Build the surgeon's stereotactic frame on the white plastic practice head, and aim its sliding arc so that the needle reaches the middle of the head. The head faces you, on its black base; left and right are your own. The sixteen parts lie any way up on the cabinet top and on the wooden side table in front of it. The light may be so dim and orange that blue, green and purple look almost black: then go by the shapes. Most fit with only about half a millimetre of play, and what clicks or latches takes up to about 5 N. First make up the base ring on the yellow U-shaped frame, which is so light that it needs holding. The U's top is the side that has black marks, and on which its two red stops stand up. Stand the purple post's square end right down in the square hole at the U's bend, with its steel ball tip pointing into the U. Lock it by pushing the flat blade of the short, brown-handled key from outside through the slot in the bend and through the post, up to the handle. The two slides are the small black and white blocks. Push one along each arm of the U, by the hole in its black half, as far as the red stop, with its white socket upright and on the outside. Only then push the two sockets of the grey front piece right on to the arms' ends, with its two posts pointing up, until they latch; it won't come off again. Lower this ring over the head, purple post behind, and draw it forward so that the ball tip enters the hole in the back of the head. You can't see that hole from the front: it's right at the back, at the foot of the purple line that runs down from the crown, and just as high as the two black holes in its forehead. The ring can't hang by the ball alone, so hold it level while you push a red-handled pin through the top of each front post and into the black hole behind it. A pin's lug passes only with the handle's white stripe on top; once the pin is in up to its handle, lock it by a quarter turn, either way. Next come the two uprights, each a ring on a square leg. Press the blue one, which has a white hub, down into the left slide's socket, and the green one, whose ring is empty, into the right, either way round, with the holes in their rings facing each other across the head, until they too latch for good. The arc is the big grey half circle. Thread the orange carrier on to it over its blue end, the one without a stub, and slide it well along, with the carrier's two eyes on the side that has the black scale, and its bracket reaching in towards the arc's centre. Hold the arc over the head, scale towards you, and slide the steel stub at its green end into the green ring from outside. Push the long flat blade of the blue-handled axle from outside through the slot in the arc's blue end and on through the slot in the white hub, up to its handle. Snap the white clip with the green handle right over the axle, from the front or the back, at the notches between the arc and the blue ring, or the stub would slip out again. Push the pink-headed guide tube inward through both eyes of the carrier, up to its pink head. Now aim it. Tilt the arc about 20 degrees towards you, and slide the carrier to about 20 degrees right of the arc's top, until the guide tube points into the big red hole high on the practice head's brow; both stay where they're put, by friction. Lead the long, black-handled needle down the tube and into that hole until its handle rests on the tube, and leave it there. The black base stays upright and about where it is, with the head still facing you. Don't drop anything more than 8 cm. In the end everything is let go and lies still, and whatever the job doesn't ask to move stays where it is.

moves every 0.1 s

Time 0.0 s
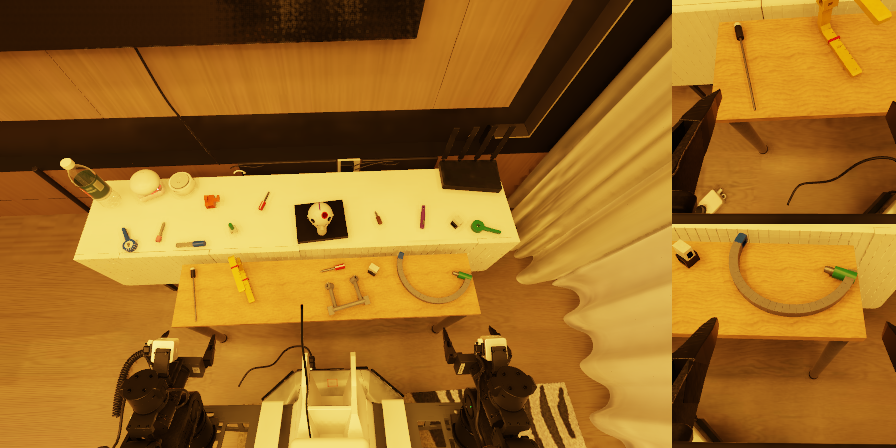C564 R579703278498546589600500503101 L417705278499549587600506497101

R501491510500501500460 L500492505496499498460
R502482520500502500460 L500484510492498495460
R502480529499502501460 L501477517491498494460
R503483533498503501460 L501476519490498494464
R501486535497502501471 L500477520490497495476
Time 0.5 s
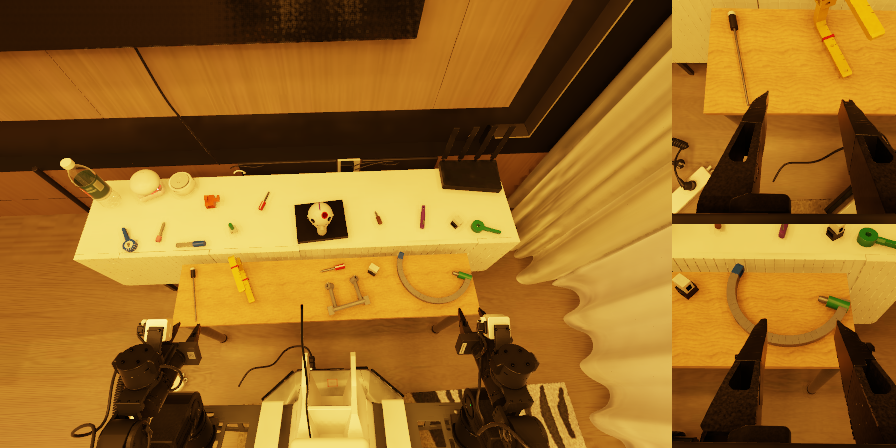C564 R580695289500545589600500501035 L417699283501562579600498501037

R501490536496503500487 L501479522490497495491
R501493538497503500500 L501482523489497495500
R500496538497503501500 L501483524489497495500
R494500539497500502500 L502485525490497496500
R497503540498502501500 L502487526489497496500
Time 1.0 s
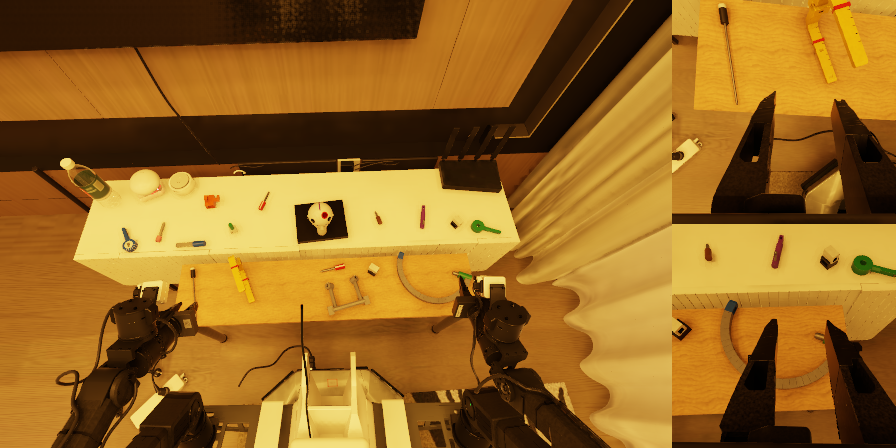C564 R580691307504546589600500496027 L418692293503576565599490507032

R499506540497502501500 L501488527489495496500
R498511539497502501500 L502491528489496496500
R499512539498503500500 L504494529489497497500
R498515538497502500500 L503497529489496497500
R496518537497502501500 L506499529489497497500
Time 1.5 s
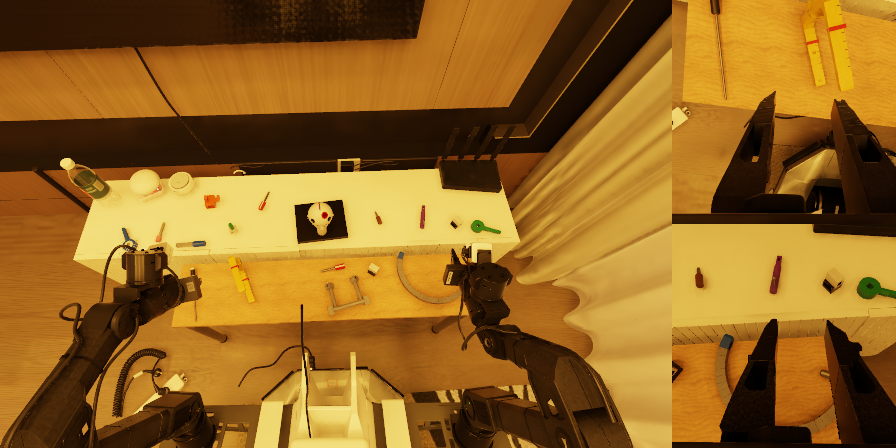C564 R580693323506547588600500493027 L419689304504587550598486516032

R496521536498502501500 L504502528489495498500
R495524535498502500500 L505504529489496498500
R495527533498502500500 L506507528489496498500
R494529532498502501500 L506510528489496499500
R495530530497502501500 L507512527489496499500
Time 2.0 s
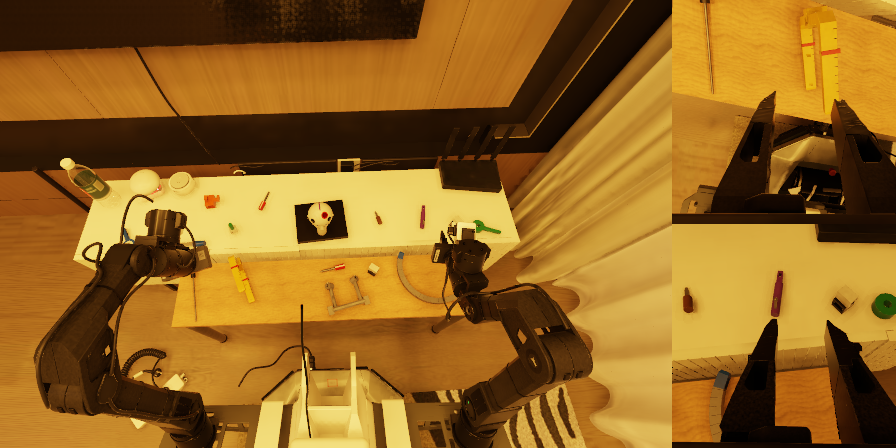C564 R578703341509548587599500489027 L421693317504596529595488528032

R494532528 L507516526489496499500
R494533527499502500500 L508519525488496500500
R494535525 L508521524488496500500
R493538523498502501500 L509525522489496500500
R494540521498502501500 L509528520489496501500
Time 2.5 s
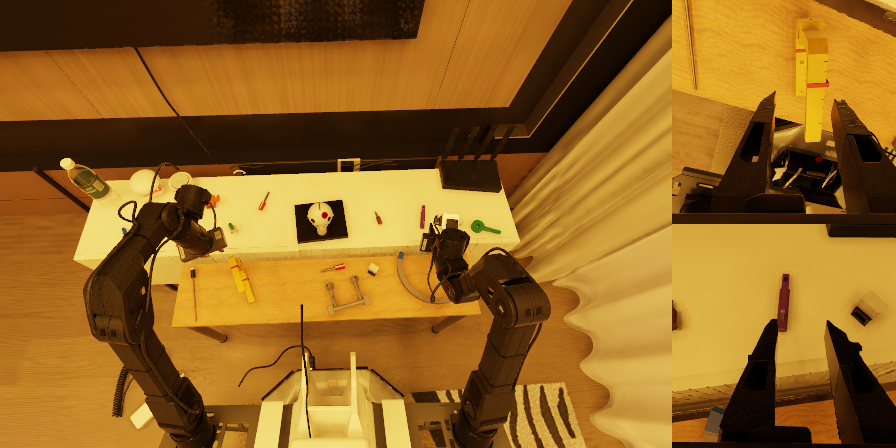C564 R575717354512548587599500487027 L425704327503600509592494538032

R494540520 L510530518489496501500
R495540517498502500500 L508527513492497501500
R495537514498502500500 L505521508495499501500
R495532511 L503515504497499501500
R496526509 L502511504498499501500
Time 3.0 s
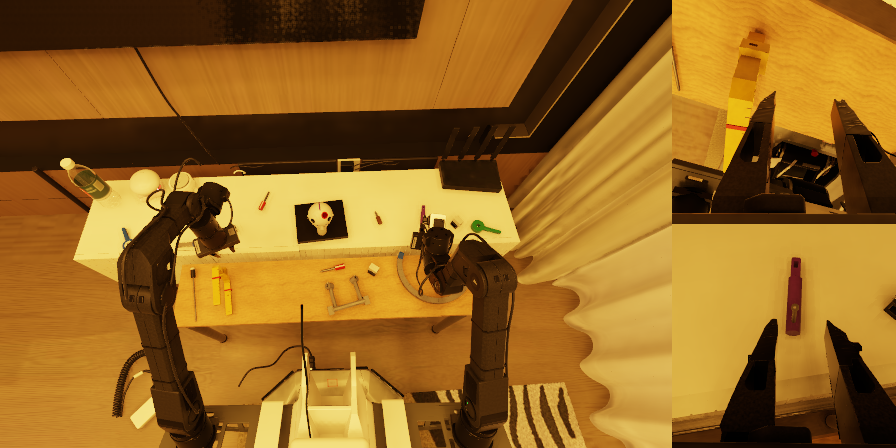C564 R574731360513549586599499485027 L427714331502600497591500541032

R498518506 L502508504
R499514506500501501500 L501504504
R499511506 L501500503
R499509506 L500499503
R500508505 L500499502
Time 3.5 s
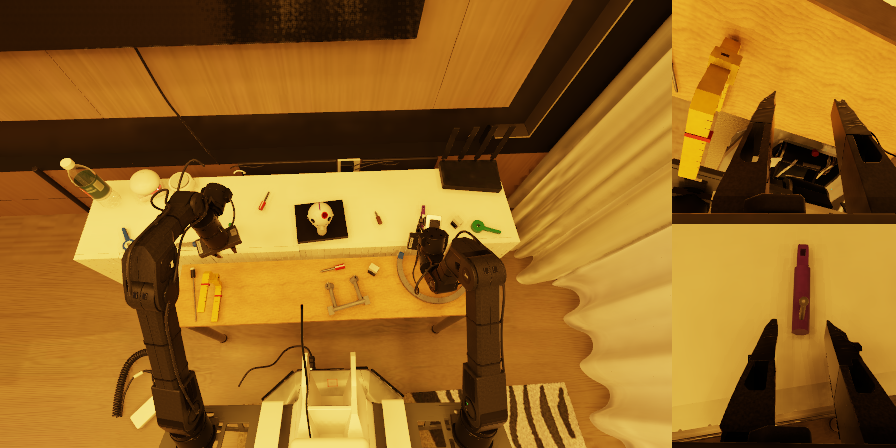C564 R573738363513550586599499485027 L428717331501600495591501541032

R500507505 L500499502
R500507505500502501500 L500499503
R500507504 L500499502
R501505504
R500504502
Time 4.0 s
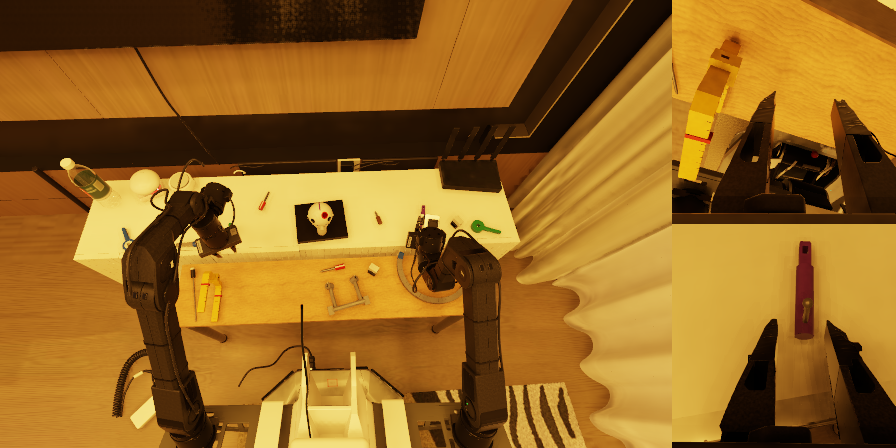C564 R573741365514549586599500484027 L428717332501600496591501542032

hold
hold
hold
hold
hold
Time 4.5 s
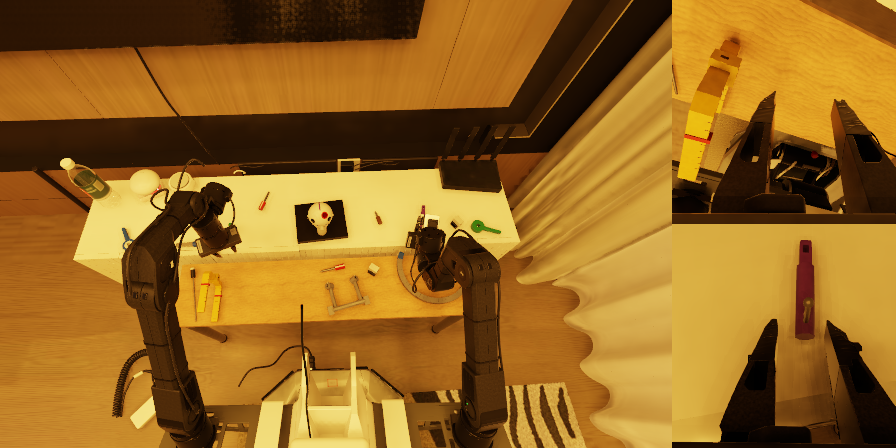C564 R573741365514549586599500483027 L428717332501600496591501542032

hold
hold
L494498496500504500500
L487496493500508500500
L479493486500512500500
L476493484500514500500
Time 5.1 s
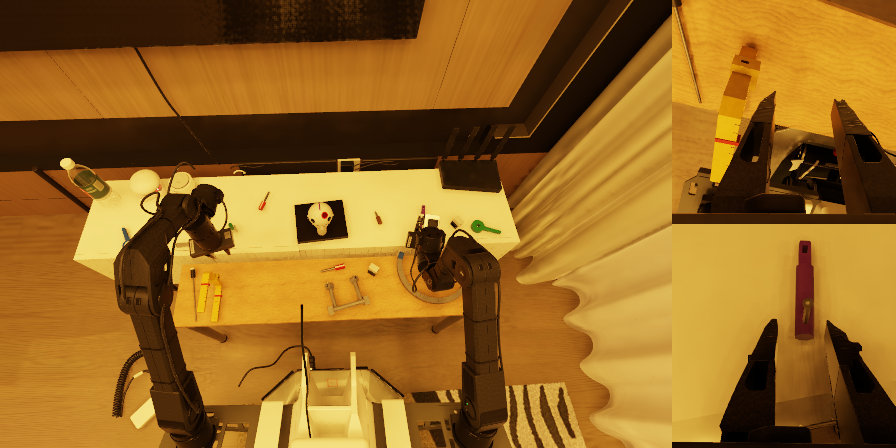C564 R573741365515549586599500483027 L423715329501600497596500528032

L483495487500509500500
L487498488500507500500
L488500487499509500500
L487499487499508500500
L490499490500506500500
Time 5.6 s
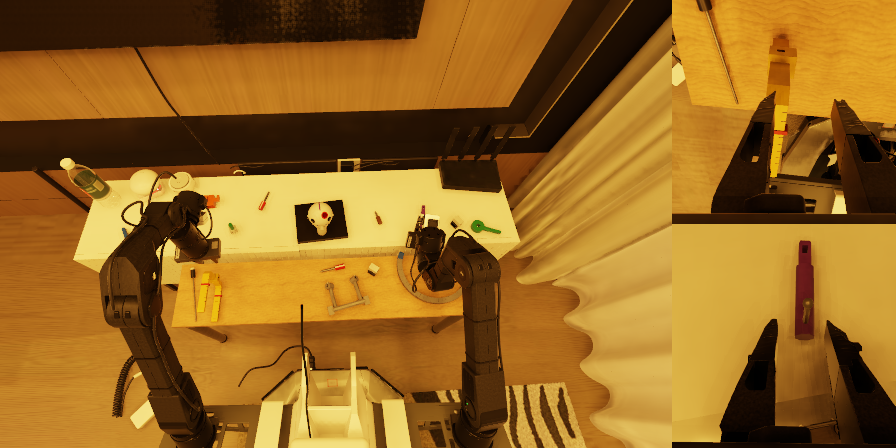C564 R573741365515549586599500483027 L417714324500600497599500512032

L492502492500504500500
L494504492499503500500
L495506493499503500500
L496505493500503500500
L496505493500503500500
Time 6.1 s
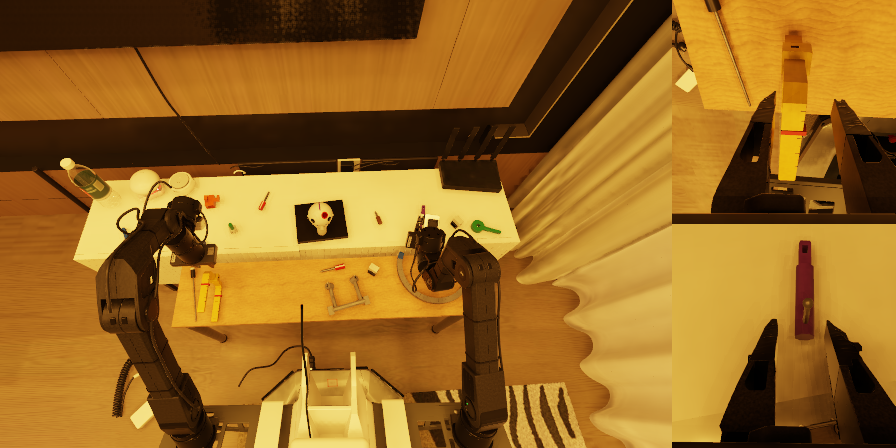C564 R573741365515549586599500483027 L414716322500600497600500506032

L497504494
L498502496
L499500497
hold
hold
hold
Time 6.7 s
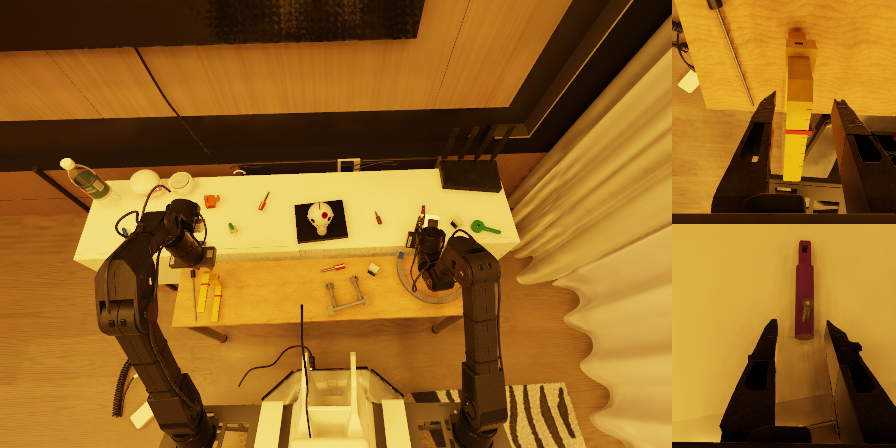C564 R573741365515549586599500483027 L414716321500600497600500504032

hold
hold
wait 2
R502504507 L500509499
R504508514 L500517499
R504509511 L500515498
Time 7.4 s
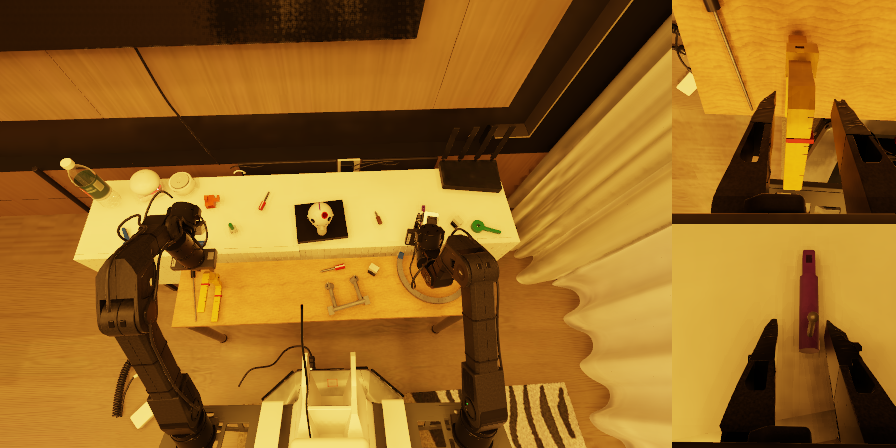C564 R573742368514549586599501483027 L413719321500600498600500504032

R505510509 L500513498499501500500
R504510509 L500514499
R504508509 L499514498
R504507507 L499512498
R504507506 L500510499
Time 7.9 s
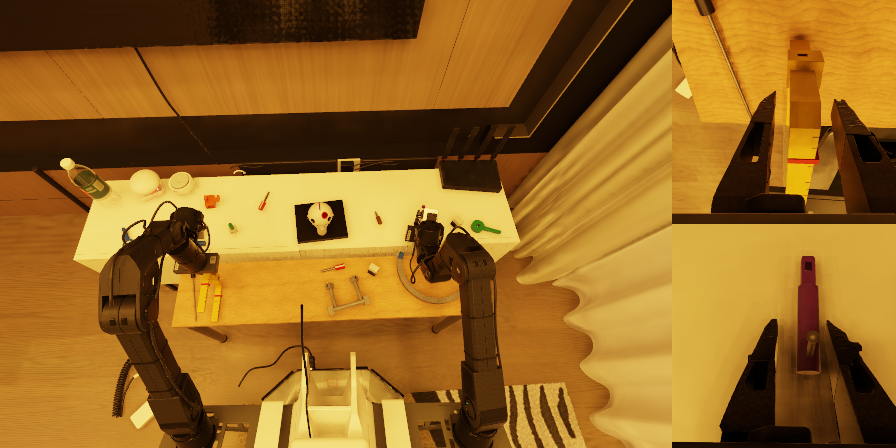C564 R574744372515549586599501483027 L413724320500600498600500504032

R503507507 L500510500
R503506505 L500509499
R503506505 L501508499
R503506505 L501508500
R502505503500500499473 L500507500498500500469
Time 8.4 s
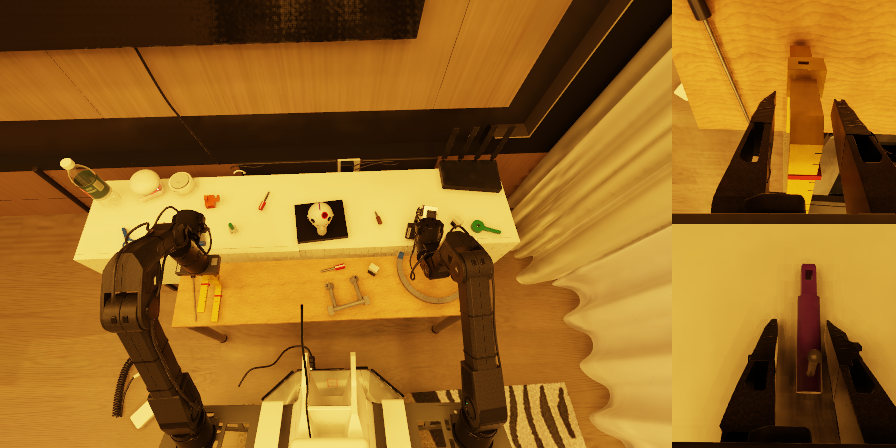C564 R574746375515549586599501483027 L413727320500600498600500504032

R502504501499500499473 L500505500498500500469
R502503500499500500486 L500503500499500500483
R501503499499499500487 L500503499499500500484
R502502499499500499487 L500503500499500500484
R502502499 L501502500
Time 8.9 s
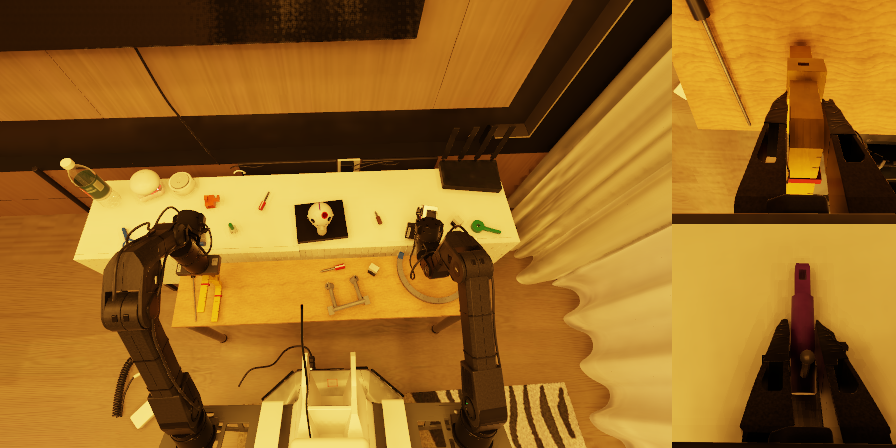C564 R574746376515549586599501483014 L413727320500600497600500504018

R501502499 L501502500
R501502499
R501502499 L500502500
R501502499
R501502499
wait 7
R500493500 L500495500
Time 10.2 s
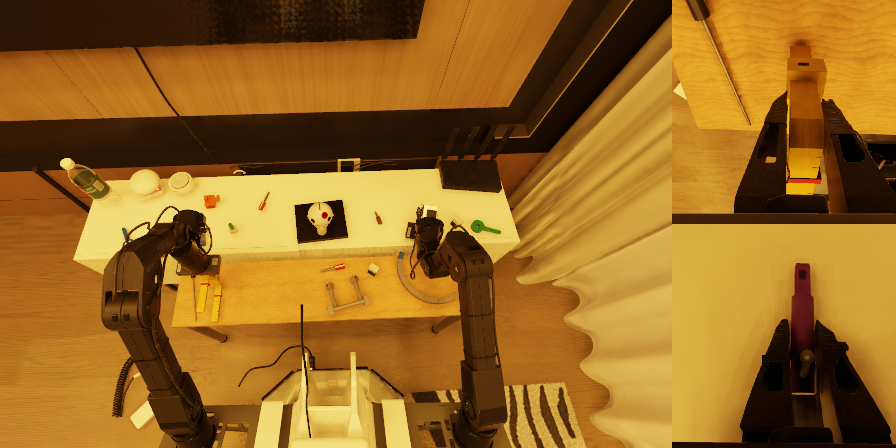C564 R575746376515549586599500483014 L413727320500600497600500504018

R500486500 L500488500
R498469502 L503476501500501499490
R496454504502499500490 L505464506502502497490
R489444508504496497490 L513468512505504493490
R482443508504494495490 L518477515506505491490
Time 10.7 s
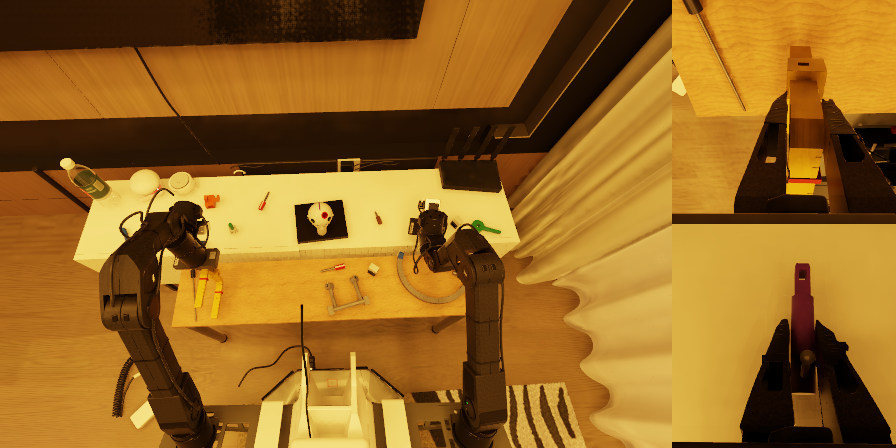C564 R574737375515553583599494486014 L416719322506600495600494500018

R477449506503493495490 L520485513504506490490
R471452505503491493490 L522489513504507489490
R468455504503489490490 L525491513504508488490
R473465503503491494490 L519492510503506491490
R472469501502491493490 L521493510504506490490
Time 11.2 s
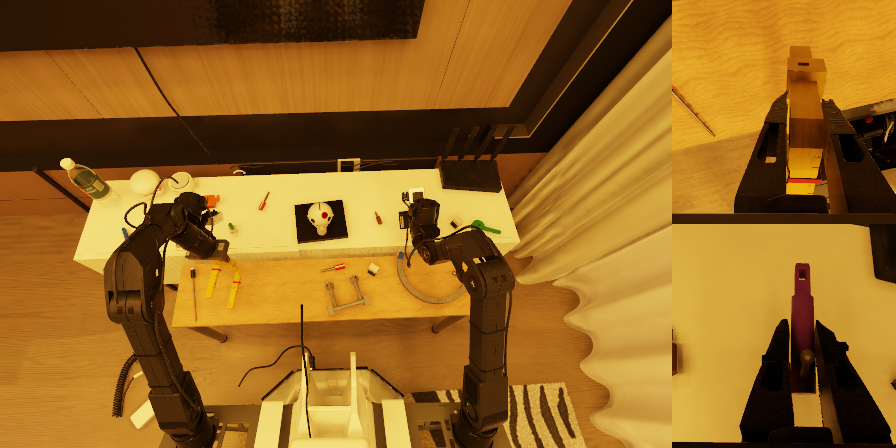C564 R564723375511553584598478501014 L427716327525597498596475489018

R469471499501489489490 L526492512505508487490
R462470498501487489490 L530492514505509485490
R462470497502486489490 L530492515505509485490
R463472496502486489490 L530492513505509485490
R464473494502487489490 L530491511506509485490
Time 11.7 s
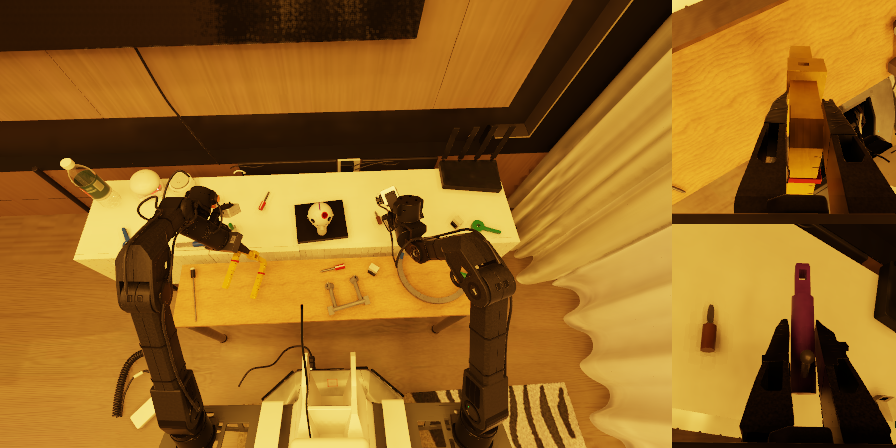C564 R551716373506554584588457522014 L440715333547588498585455474018

R464475493502487489490 L529490510506508485490
R465476492502487489490 L529489511506508485490
R466477491502487489490 L529489510507508485490
R466477490502486489490 L529489509507508485490
R467477489503486489490 L523489507506507487490
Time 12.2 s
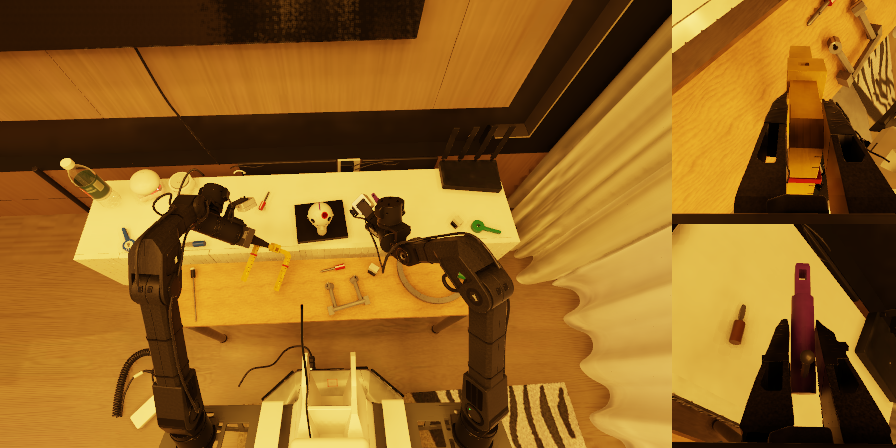C564 R534710368499555584564436543014 L456713337570572496564436458018

R468477488503487489490 L519490506505506489490
R469478487503487489490 L510491504504503494490
R469478486503487490490 L504492502503501498490
R470478485503487490490 L501492502
R471478485503487490490 L501492501
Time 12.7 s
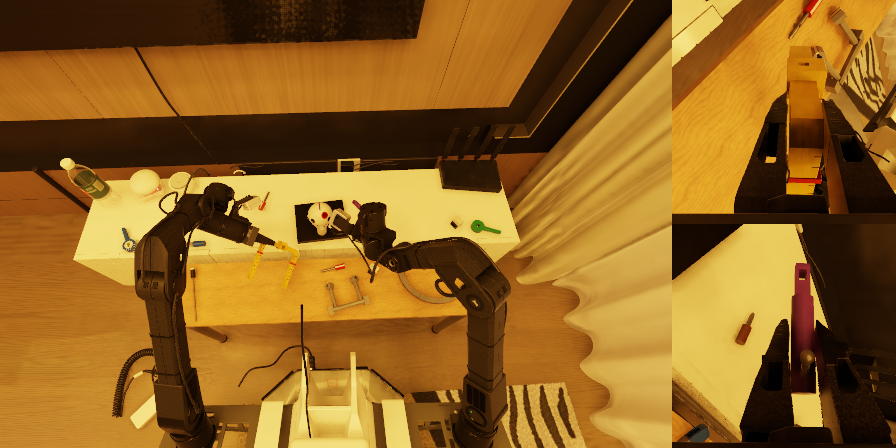C564 R523706361493555583537424553014 L459713338574567495558432454018

R472479484504487490490 L501492501
R473479483504487490490 L500492501
R474479481504487490490 L500493501
R475479481504487490490 L500495501
R476479480504487490490 L500497500
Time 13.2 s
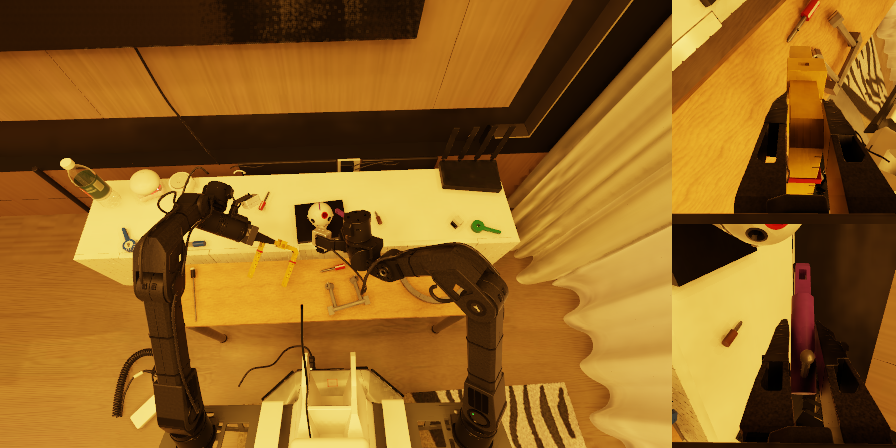C564 R510700352486554583501416555014 L459711338574567496558433453018

R477480479504487489490
R478481479504487489490
R479482478504487490490
R480483478504487490490
R480483478504487490490
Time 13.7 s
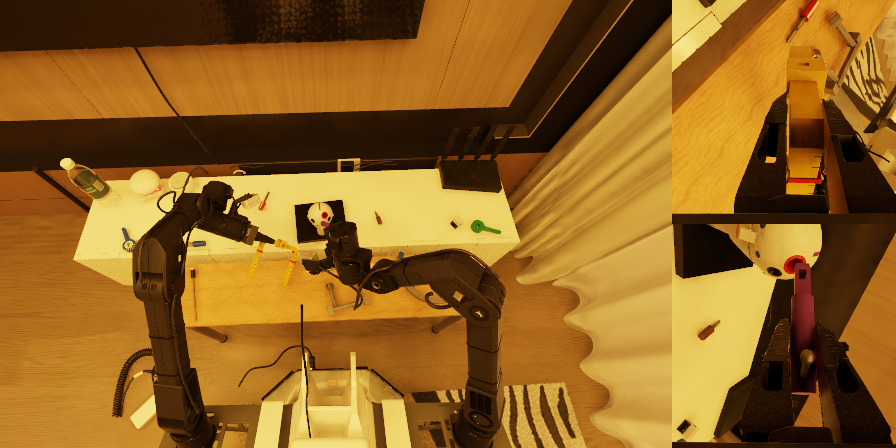C564 R500696342480554582468418547014 L459711338574567496557433453018

R480483479505487490490
R481484478505487490490
R481487478505487490490
R480488479505487490490
R479490481505488490490
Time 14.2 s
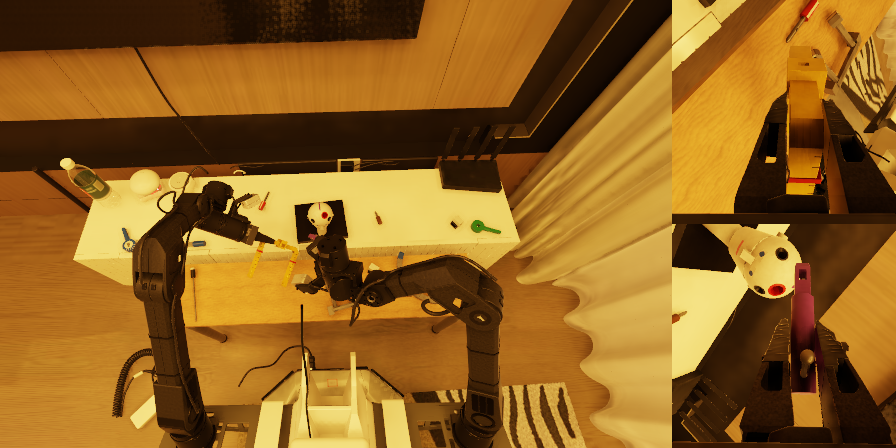C564 R493692334475553581442425531014 L459711338574567496557433453018

R477493481505487490490
R472499484506487490490
R470504488506488490490
R479503493503493496490
R483506499501497500490
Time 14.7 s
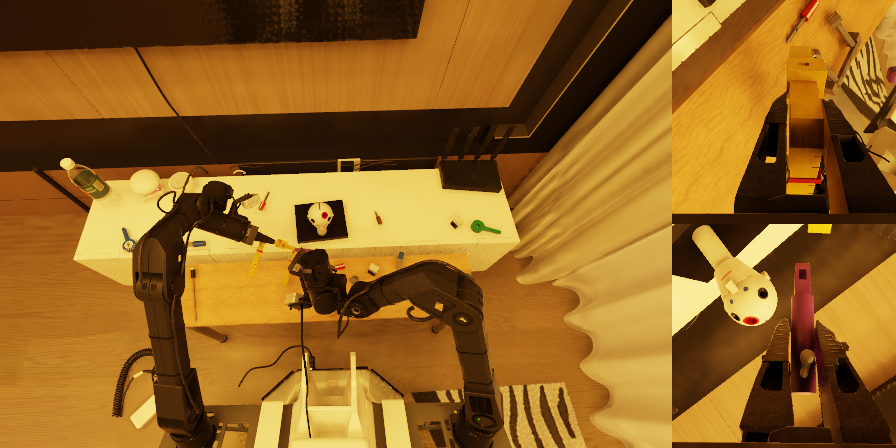C564 R482696327469553579422438512014 L459711338574567496557433453018

R485506505502498500490
R486506508
R488508506501499501490
R491506506501499501490
R493502506502500501490
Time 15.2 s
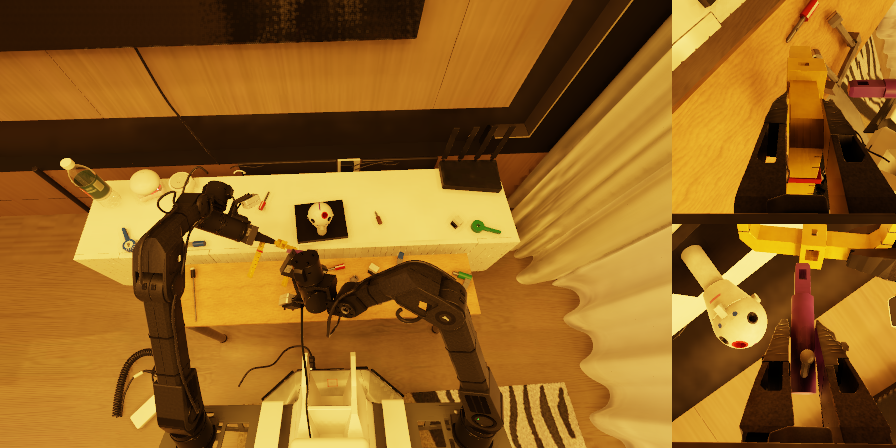C564 R477701328467553578420440508014 L459711338574567496557433453018

R494500506
R495498504
R496498504
R496497505
R495497507
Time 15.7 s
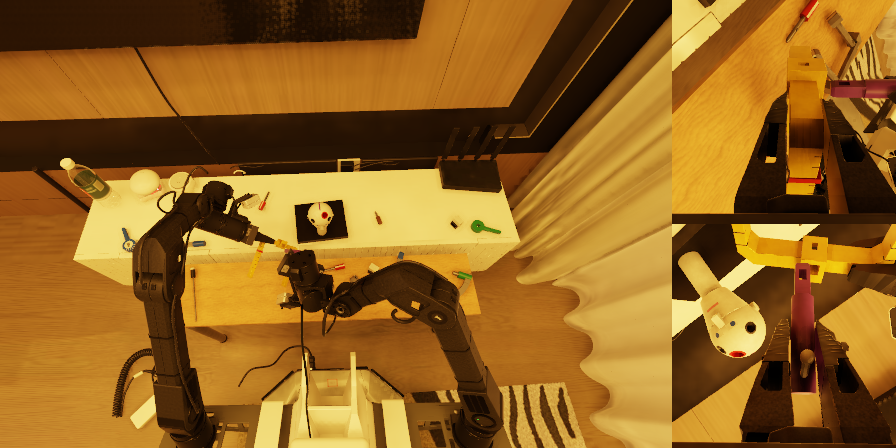C564 R475703330468553579420440507014 L459711338574567496557433453018

R496496505
R498495503
R499494502
R499493503
R499493503
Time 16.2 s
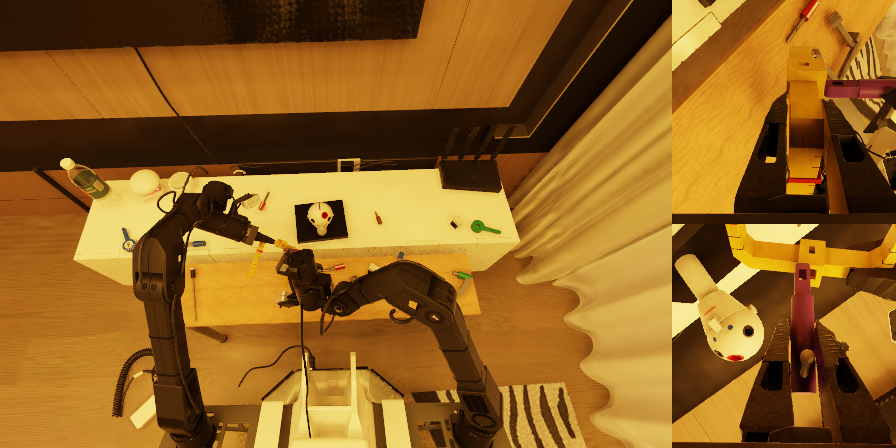C564 R474704330468552579421440508014 L459711338574567496557433453018

R500494502
R500496501
R500498500
hold
hold
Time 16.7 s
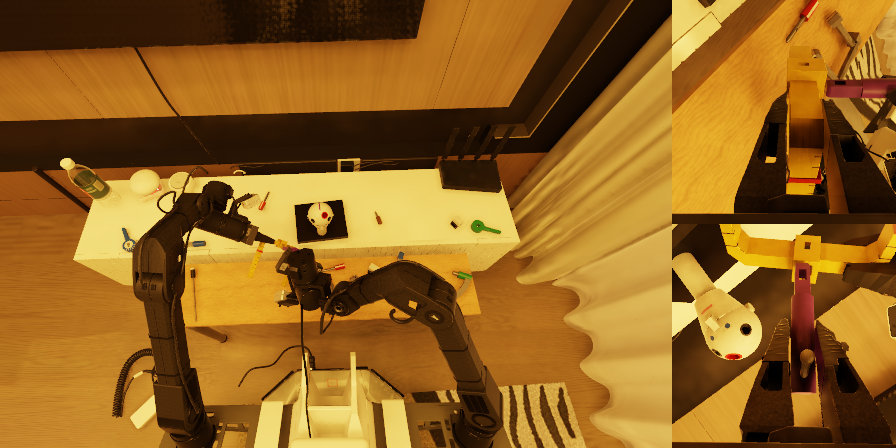C564 R474703331467552579421439508014 L459711338574567496557433453018

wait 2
R500499502500500499490
R500500504
R500500504
R500502504
R500503503
R500503502
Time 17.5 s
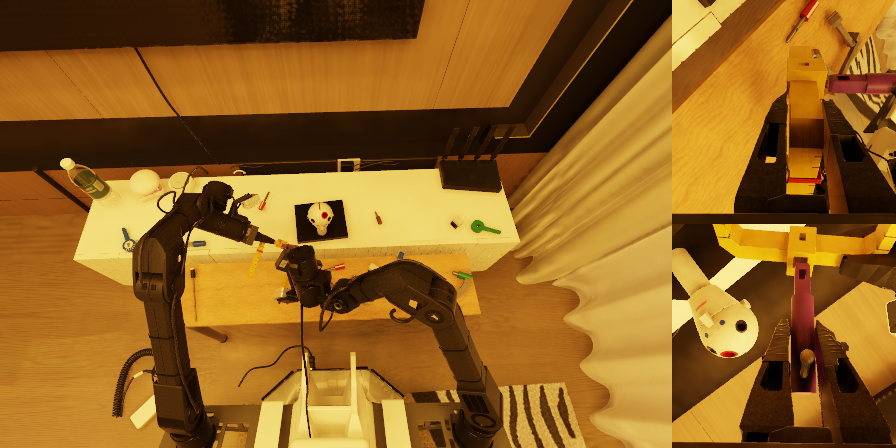C564 R473702332467551580422438507014 L459711338574567496557433453018

R500503500
R500503500
R500503500
R500503500
R500502500
hold
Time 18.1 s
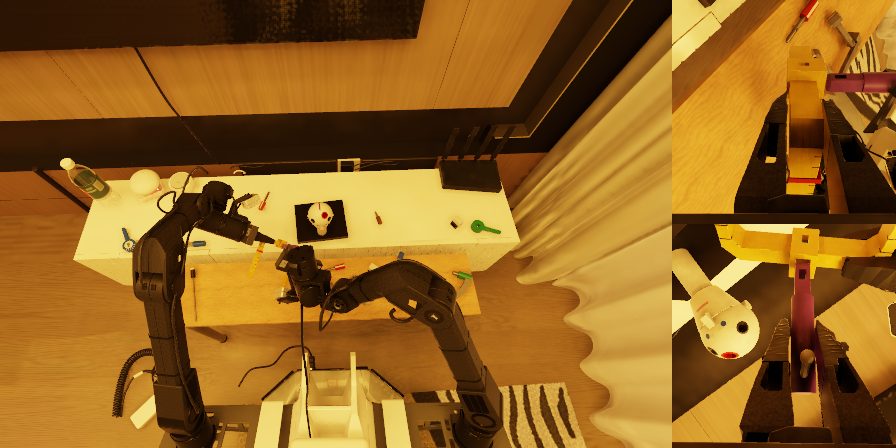C564 R474702332468552579421439508014 L459711338574567496557433453018

hold
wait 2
R500501500499500500490
R500502500498500499490
R499502501
R498502502
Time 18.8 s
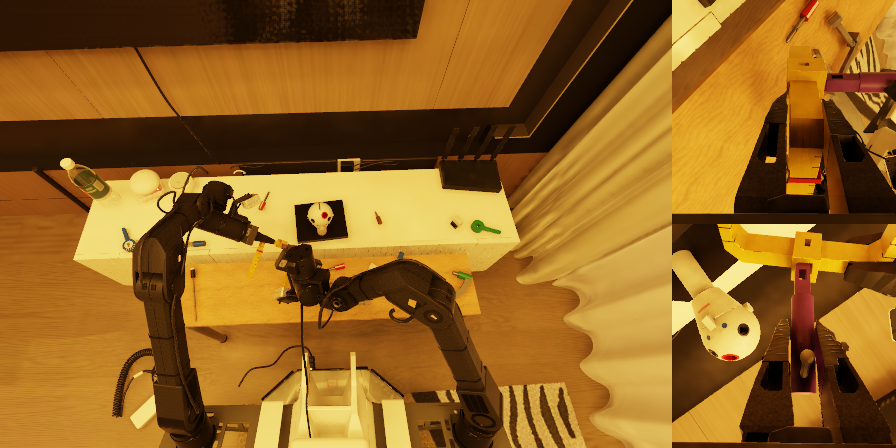C564 R473703333468553579420440508014 L459711338574567496557433453018

R497501502
R497501502
R497500503
R498500503
R498500503502501502490
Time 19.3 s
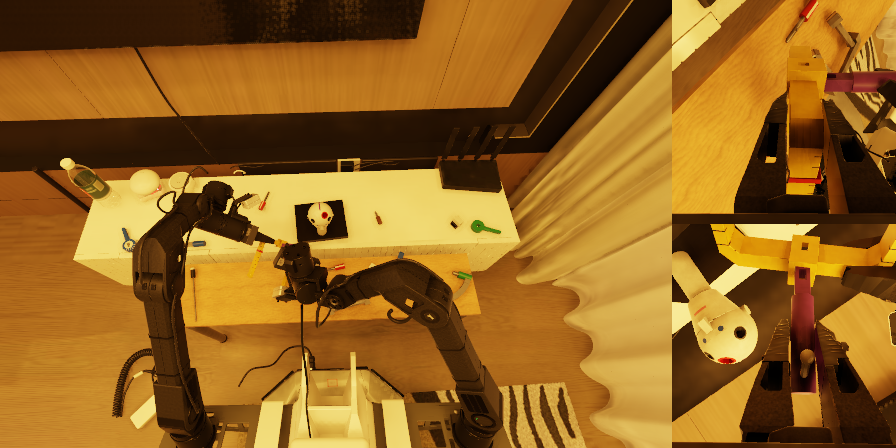C564 R472703334468553579420441508014 L459711339574567496557433453018

R498501502504502504490
R499503500504502504490
R500503499504501504490 L500502499
R500503498503501503490 L500502499
R500503498503501503490
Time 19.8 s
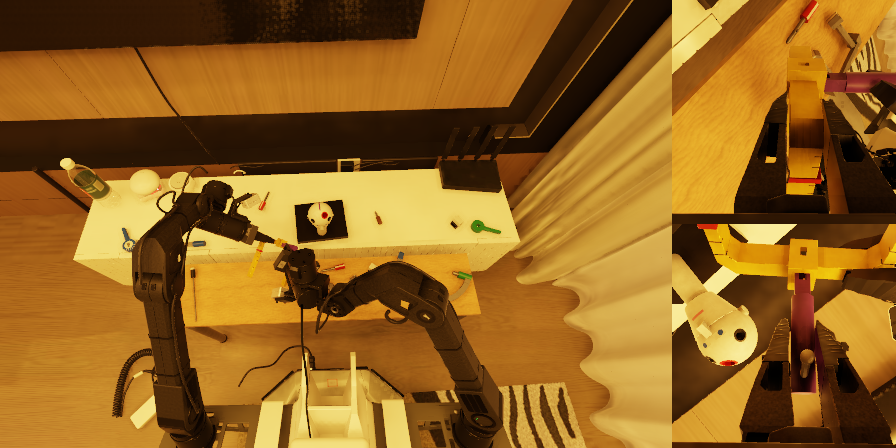C564 R472704334468546582423436506014 L459710339574567497557433452018

R500503498503501502490
R500503498503501503490
R500502499
hold
hold
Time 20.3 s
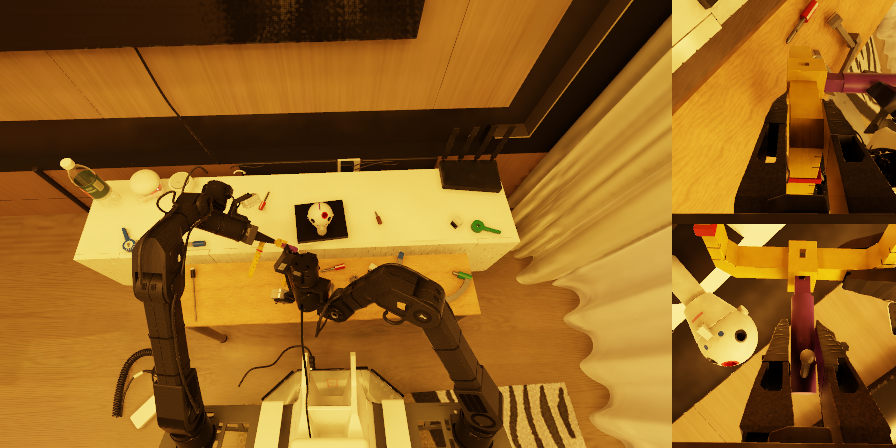C564 R472705333467543584425434505014 L459710339574567496557433452018

hold
R498503501 L501499500
R497505503 L502498499
R496507503 L502498499
R496507502 L501499500500500499490
R497505502 L500498501
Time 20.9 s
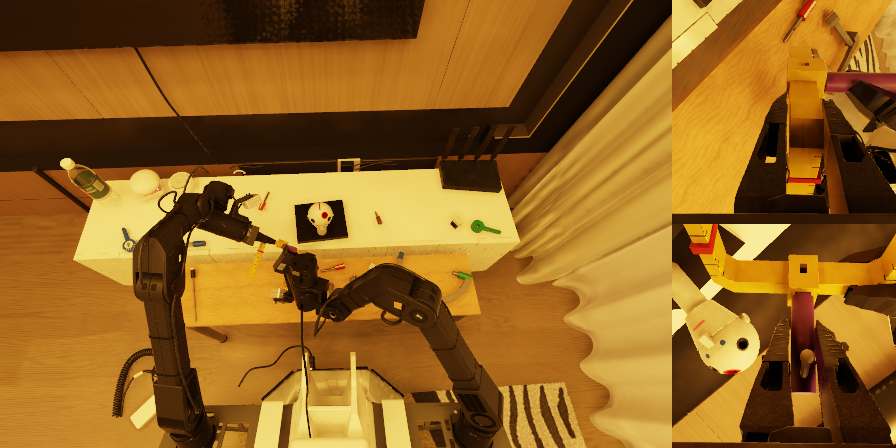C564 R471707334467543584425434505014 L460710338575566496557433452018

R497505502
R497505502
R498504501
R498503500 L501498499
R499502500 L500499499
R499500500 L499500500500500500490
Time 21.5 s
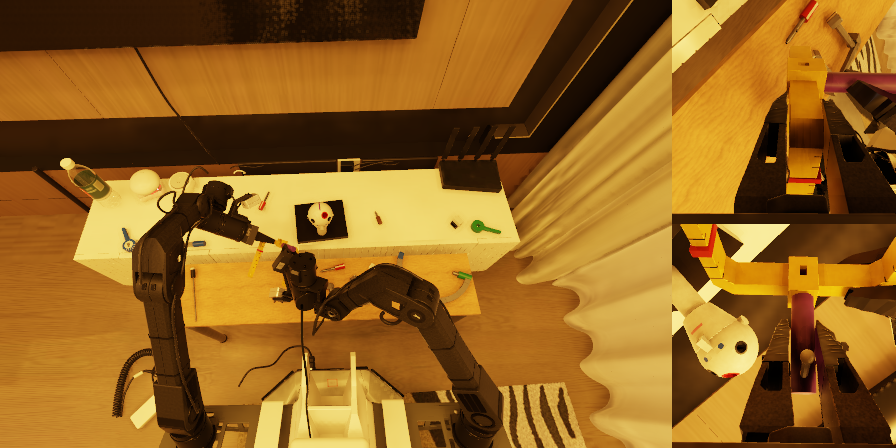C564 R470707335467542584426433505014 L459711339575567496557433452018

hold
hold
hold
hold
R500501500500500500514
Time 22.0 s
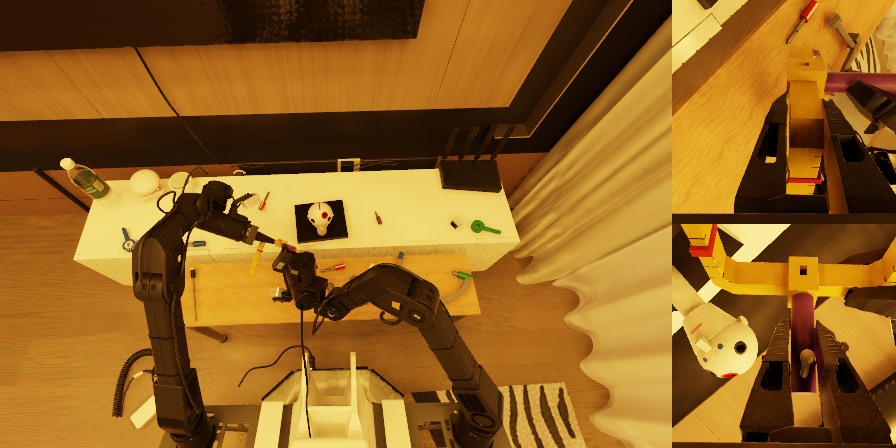C564 R470707335467543584425434505015 L459710339575566496557433452018

R500500500500500500513
R500500500500500500510
L499501502
L499501502
L499502501
R502496494
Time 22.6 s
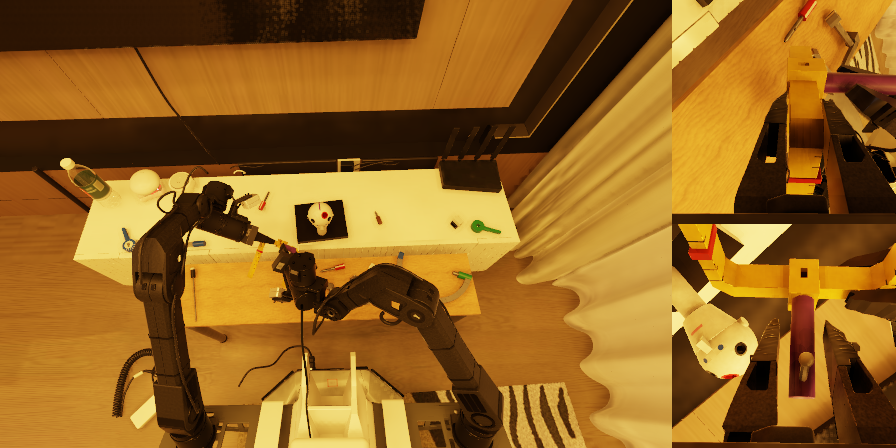C564 R470708335467543584425434505025 L459710338575566496557433453018

R505493488
R508487477
R510480469500500502500
R506482478
R511485487497503508500
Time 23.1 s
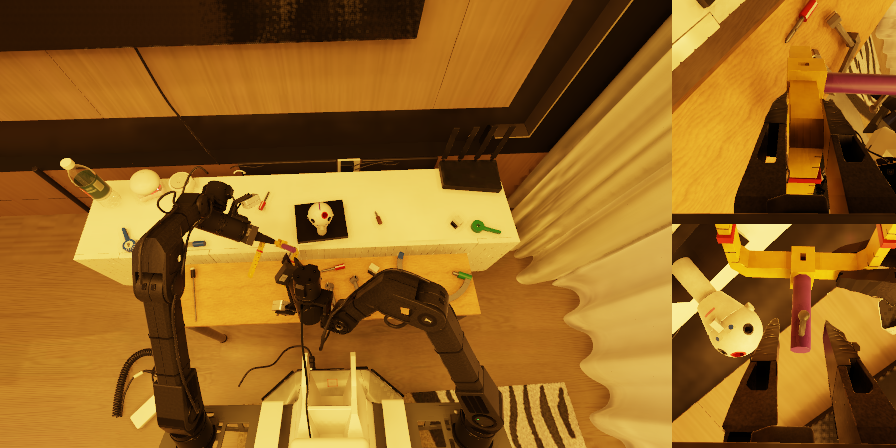C564 R473704326467543584425434505025 L459710338575566496557433453018

R518487491494507513500
R521491500493509514500
R519494510493509515500
R518499517494509515500
R520503521493510514500
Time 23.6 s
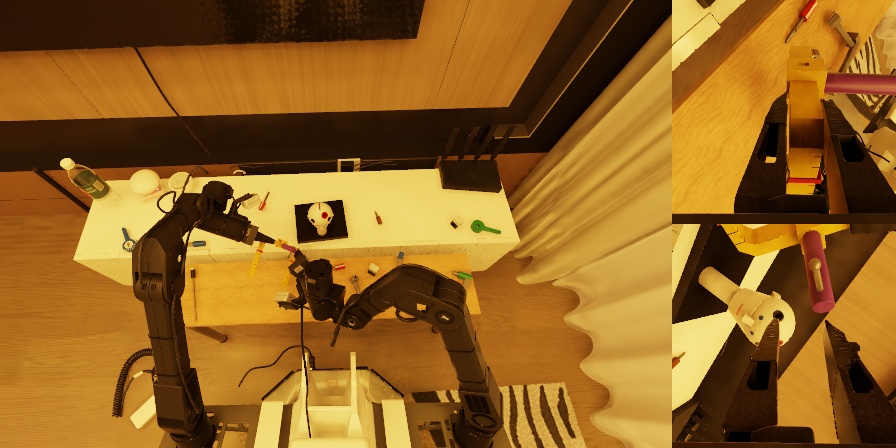C564 R481703328468546583449418526025 L459710338575566496557433452018

R520506521493510514500
R520506522493510514500
R521506522493511514500
R521507522493511513500
R521506521493511513500
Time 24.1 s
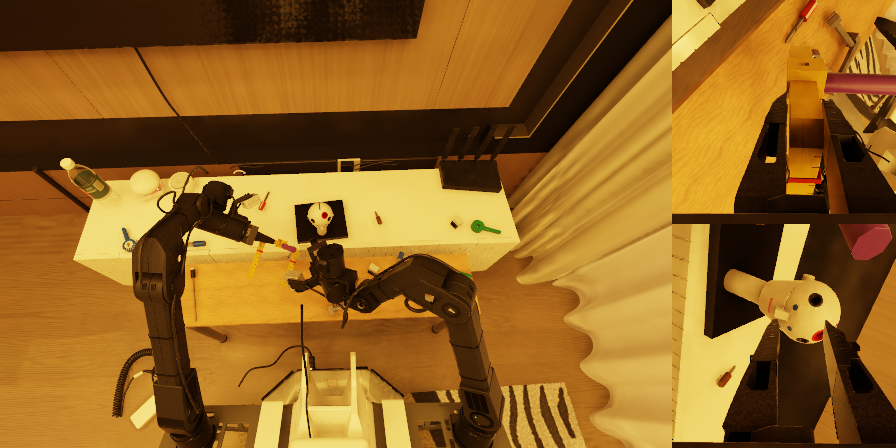C564 R489708337471550581477414545025 L459710338575566496557433452018

R522506521493511513500
R522505521494511514500
R523506520494511514500
R524507518494511514500
R525507517493511513500
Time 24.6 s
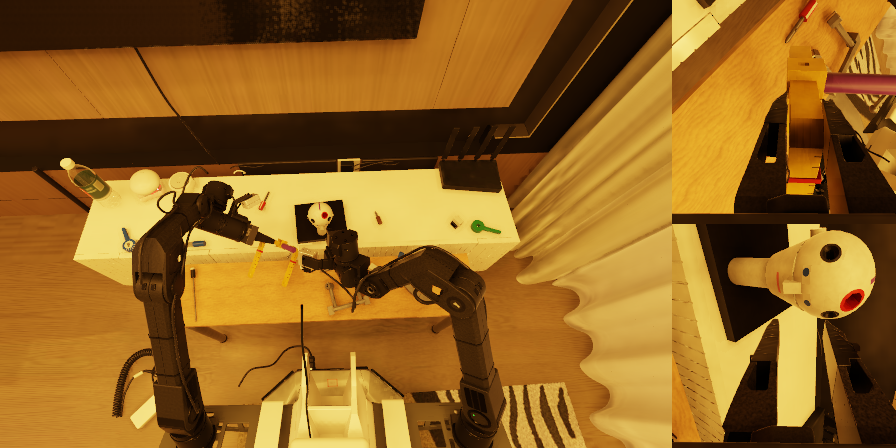C564 R499712346472553580508419557025 L459710338575566496557433452018

R525507516493512513500 L507500495502504499490
R525507515493512513500 L513500491504508498490
R525507513494512513500 L521499483506512497490
R526507512494512513500 L525498480508514496490
R526507511494512513500 L527496476508515495490
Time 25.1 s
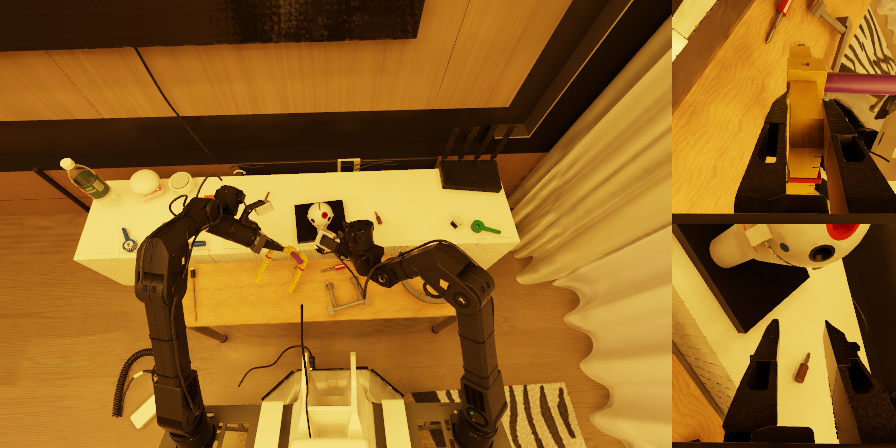C564 R509716353475557578540432562025 L467711333576564490545437437018

R526508509493512512500 L526496476508515495490
R526508508493512512500 L524496475509515495490
R526508507494512512500 L524496474509515494490
R526508506494512512500 L519496477507513495490
R526508505493512512500 L515497480506510496490
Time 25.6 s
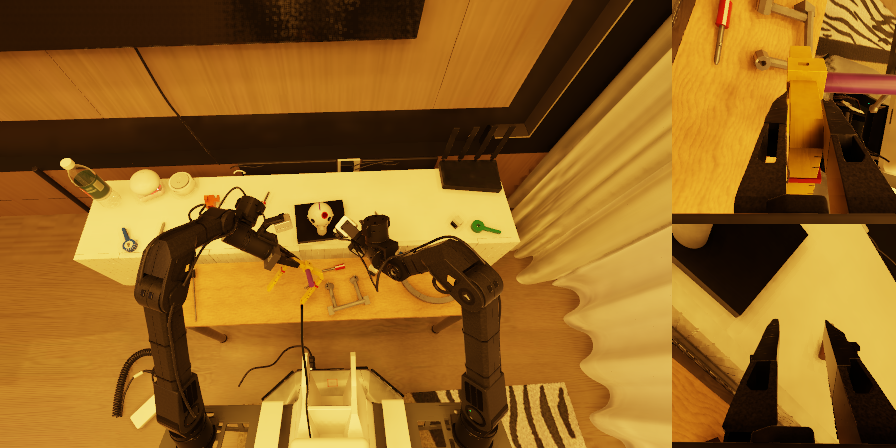C564 R520721357477561576566453558025 L478710322578560480522444420018

R526508505493512512500 L508497490503505498490
R526508505494513512500 L503497495
R526509504494513512500 L500498499
R525510503494513512500
R524511504494513512500
